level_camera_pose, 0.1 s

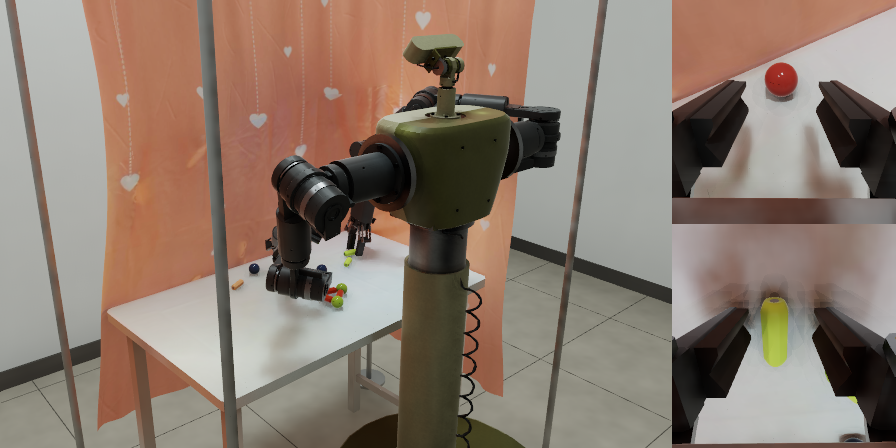R 63 841 2062, -17 99 -3, 49 6 -87, 42. L -163 803 1977, -14 57 81, 98 0 18, 47. Camera 863, 0 34 94, 100 0 0
R516710765483599497549506413042 L459701744486557581598500518047

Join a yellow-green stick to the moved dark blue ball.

R516711765483598498549506413044 L459702744486558581599499517049
